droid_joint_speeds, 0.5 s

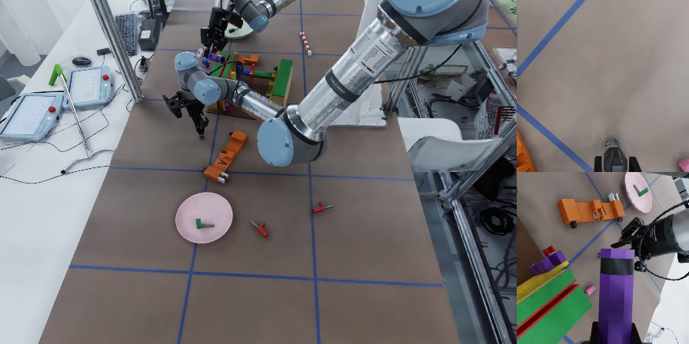R joints 46 -45 79 -38 119 -57, 625 -16 244, 29 63 -72, 58 48 66, 31. L joints -50 -138 -66 -101 -122 268, 656 222 74, 1 1 -100, 65 -76 0, 30. Camera 377 1112 1026, 3 -58 -82, -100 -4 0

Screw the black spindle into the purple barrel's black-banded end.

[0.00, 0.00, 0.00, 0.00, 0.00, 0.00, 1.00, -0.01, 0.00, -0.02, 0.02, 0.00, 0.00, 1.00]
